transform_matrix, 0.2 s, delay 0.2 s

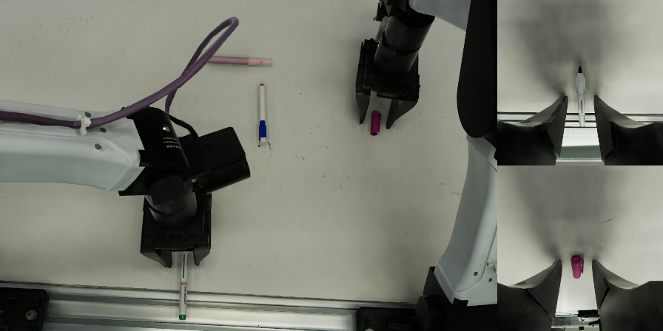R 344 -254 13, -1 0 -100, -13 -99 0, 40. L 97 35 13, 2 -1 -100, 6 -100 1, 38. Camera -99 -65 704, 44 2 -90, 5 -100 1
right matrix: 0.992 -0.129 -0.011 0.344 -0.130 -0.992 -0.002 -0.254 -0.011 0.004 -1.000 0.013; gripper: 0.040
left matrix: 0.998 0.056 0.020 0.097 0.057 -0.998 -0.006 0.035 0.019 0.007 -1.000 0.013; gripper: 0.038

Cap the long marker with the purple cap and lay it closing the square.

right matrix: 0.992 -0.124 -0.015 0.342 -0.124 -0.992 -0.001 -0.255 -0.015 0.002 -1.000 0.021; gripper: 0.000
left matrix: 0.998 0.057 -0.002 0.092 0.057 -0.998 0.013 0.036 -0.002 -0.013 -1.000 0.017; gripper: 0.000
